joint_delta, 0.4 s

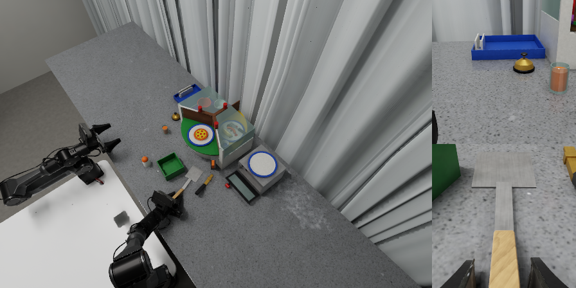R joints 71 82 -18 72 -53 -30, 239 -98 12, 86 30 -42, 33 -94 1, 30. L joints -4 1 2 8 6 -11, 177 312 93, 100 -5 -6, -5 -100 0, 100. Camera 111 -516 1065, 34 41 -84, 77 -64 0

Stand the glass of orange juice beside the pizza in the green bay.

R502493497509501492501 L500500500500500500496
